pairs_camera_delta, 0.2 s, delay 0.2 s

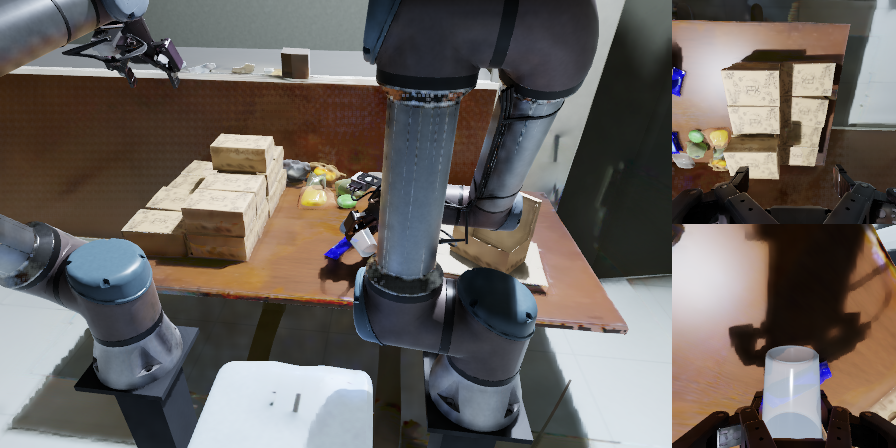R 55 27 1054, -44 53 73, -84 5 -54, 57. L -382 -295 897, 6 51 86, -99 -5 9, 87. Camera 643, 0 -85 -53

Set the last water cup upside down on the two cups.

R: position x=+0 y=-2 z=-1 rotation rx=+0.0 ry=+0.0 rz=+0.0 grip=-40 | L: grip=+1
